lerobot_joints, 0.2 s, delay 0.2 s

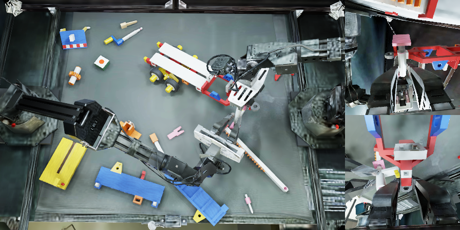R joints -8 -9 33 5 74 27, 13 -218 118, -10 -15 -98, 81 -59 0, 19. L joints -22 60 -38 90 77 56, -34 -179 112, 82 -56 -8, 54 82 -18, 14. Camera -362 5 993, 35 0 -93, 1 -100 0
{"right_j1.pos": -8.4, "right_j2.pos": -8.6, "right_j3.pos": 32.6, "right_j4.pos": 5.3, "right_j5.pos": 74.4, "right_j6.pos": 26.5, "right_grip.pos": 32, "left_j1.pos": -21.7, "left_j2.pos": 60.5, "left_j3.pos": -37.7, "left_j4.pos": 90.5, "left_j5.pos": 77.0, "left_j6.pos": 55.9, "left_grip.pos": 24}

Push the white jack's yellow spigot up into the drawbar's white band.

{"right_j1.pos": -8.4, "right_j2.pos": -8.7, "right_j3.pos": 32.6, "right_j4.pos": 5.2, "right_j5.pos": 74.4, "right_j6.pos": 26.4, "right_grip.pos": 0, "left_j1.pos": -21.4, "left_j2.pos": 64.2, "left_j3.pos": -39.2, "left_j4.pos": 93.7, "left_j5.pos": 77.3, "left_j6.pos": 53.1, "left_grip.pos": 0}
